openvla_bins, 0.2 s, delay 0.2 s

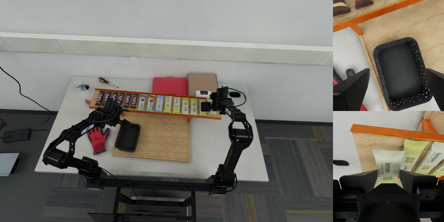R 301 -27 1170, -5 -1 100, -100 2 -5, 44. L -279 65 1067, 16 13 98, 90 38 -20, 64. Camera 1213, 3 -50 -86

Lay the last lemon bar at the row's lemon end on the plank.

129 129 133 129 131 133 94 128 128 128 128 128 128 209
